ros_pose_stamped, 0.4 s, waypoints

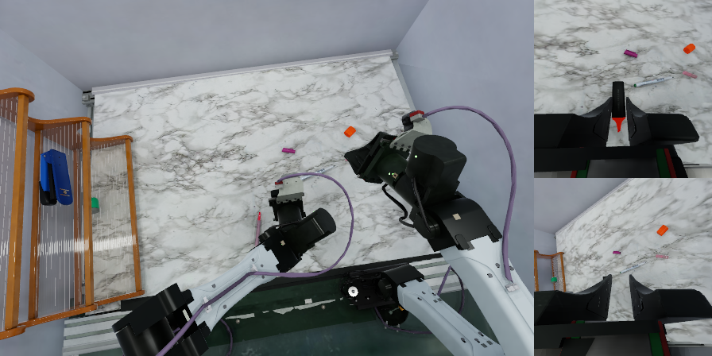R 321 -238 212, 81 17 -56, -12 -88 -45, 35. L 288 -73 78, 88 -6 -46, -1 -100 9, 25. Camera 149 -1 766, 27 -4 -96, -16 -99 0
right_pose: {position: {x: 0.3212, y: -0.2381, z: 0.2125}, orientation: {x: -0.867, y: 0.160, z: -0.436, w: 0.179}}
right_gripper: {position: 0.0348}
left_pose: {position: {x: 0.2881, y: -0.0730, z: 0.0780}, orientation: {x: 0.856, y: 0.017, z: 0.515, w: 0.043}}
left_gripper: {position: 0.0254}

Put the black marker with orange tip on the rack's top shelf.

right_pose: {position: {x: 0.3303, y: -0.2355, z: 0.2032}, orientation: {x: -0.872, y: 0.243, z: -0.380, w: 0.188}}
right_gripper: {position: 0.0350}
left_pose: {position: {x: 0.3414, y: -0.0530, z: 0.1110}, orientation: {x: 0.871, y: 0.014, z: 0.489, w: 0.047}}
left_gripper: {position: 0.0000}
